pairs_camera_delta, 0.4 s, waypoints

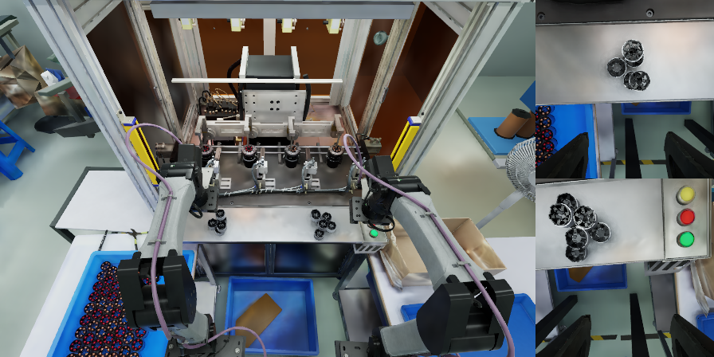R 274 113 779, 2 37 93, 100 6 -4, 50. L -187 83 798, 1 36 93, 100 2 -1, 50. Camera 876, 0 -64 -77

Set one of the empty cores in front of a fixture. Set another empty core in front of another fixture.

R: position x=-74 y=+28 z=+137 rotation rx=-9.7 ry=+3.7 rz=+5.1 grip=-1 | L: position x=+17 y=+16 z=+145 rotation rx=-9.5 ry=-1.1 rz=-1.2 grip=-1
